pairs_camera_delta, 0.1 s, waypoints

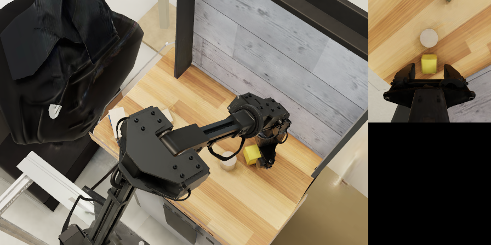R 135 47 886, 1 39 92, -27 -89 37, 51. Camera 882, 0 -39 -92

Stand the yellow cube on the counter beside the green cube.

position x=-4 y=+9 z=+22 rotation rx=+0.0 ry=-0.1 rz=+1.1 grip=+1
